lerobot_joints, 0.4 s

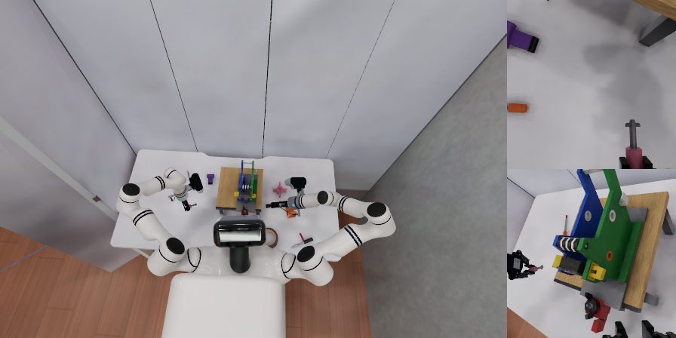R joints 58 38 17 112 -35 23 -8, 302 -106 250, 17 63 -75, 34 -76 -56, 22. L joints -58 -59 -20 -82 -97 59 210, 324 315 119, -1 3 -100, -90 -44 0, 15. Camera -178 -48 1465, 48 2 -88, 6 -100 0
{"right_j1.pos": 58.4, "right_j2.pos": 37.9, "right_j3.pos": 16.7, "right_j4.pos": 111.9, "right_j5.pos": -34.7, "right_j6.pos": 22.8, "right_j7.pos": -8.3, "right_grip.pos": 40, "left_j1.pos": -58.0, "left_j2.pos": -58.6, "left_j3.pos": -20.3, "left_j4.pos": -81.7, "left_j5.pos": -96.8, "left_j6.pos": 59.2, "left_j7.pos": 209.7, "left_grip.pos": 28}

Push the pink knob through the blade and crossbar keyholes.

{"right_j1.pos": 58.4, "right_j2.pos": 37.9, "right_j3.pos": 16.7, "right_j4.pos": 111.9, "right_j5.pos": -34.7, "right_j6.pos": 22.8, "right_j7.pos": -8.3, "right_grip.pos": 39, "left_j1.pos": -73.4, "left_j2.pos": -58.8, "left_j3.pos": -19.8, "left_j4.pos": -96.6, "left_j5.pos": -99.3, "left_j6.pos": 62.3, "left_j7.pos": 163.0, "left_grip.pos": 0}
